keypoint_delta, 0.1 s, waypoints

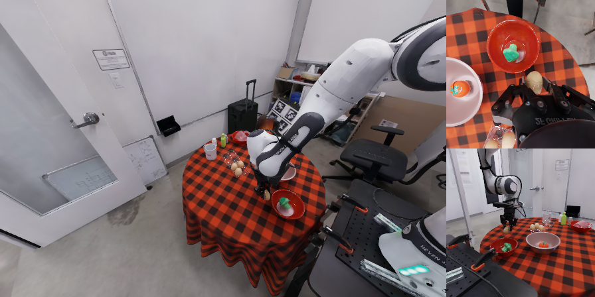R 200 652 426, 22 95 -21, -67 -1 -74, 46. Camera 748, -2 63 78, 100 3 0

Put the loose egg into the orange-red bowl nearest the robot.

R594467460445509498501510557
